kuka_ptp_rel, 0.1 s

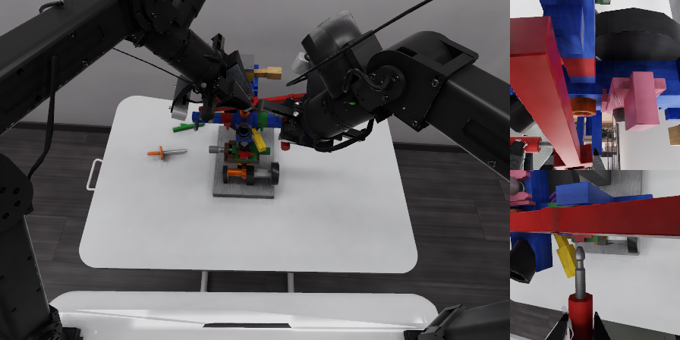R joints 37 90 83 -56 -6 42, 301 -63 263, 28 37 -89, -2 -92 -39, 14. L joints -27 114 112 -65 36 -121, 366 0 272, -3 -67 -74, 100 -4 -1, 22. Camera 0 -1 700, 48 -2 -88, 1 -100 3

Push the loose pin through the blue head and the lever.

R: GRIP(0.0)
L: PTP_REL {A1 0.02, A2 0.11, A3 0.08, A4 0.02, A5 -0.08, A6 0.06}
L: GRIP(0.0)
